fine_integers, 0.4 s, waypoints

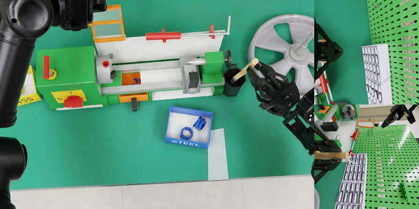R 557 -223 203, 83 56 2, 56 -83 0, 17. L 692 151 377, 71 -10 -69, -15 -99 0, 0. Camera 139 38 1089, 35 -1 -94, -3 -100 0
55659,-22299,20320,-18618,-5710,-18973,1686,69232,15135,37721,28335,-2132,12070,0

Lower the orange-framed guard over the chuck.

56157,-22268,15843,-18513,-5542,-19266,0,69611,14862,34393,28340,-2164,12053,0
